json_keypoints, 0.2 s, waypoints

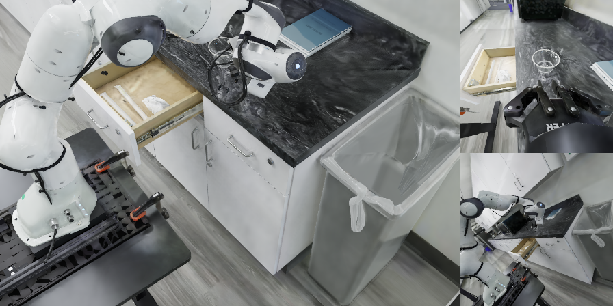R 631 47 81, 13 82 -56, 99 -14 2, 32. Camera -106 -845 1008, 40 51 -76, 79 -62 0
{"arm": {"points": [615.6, -51.2, 149.1, 605.2, 50.4, 80.8, 656.8, 43.0, 81.9]}}

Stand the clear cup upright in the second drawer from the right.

{"arm": {"points": [624.4, -53.5, 146.0, 611.7, 50.0, 81.0, 663.5, 43.1, 81.0]}}
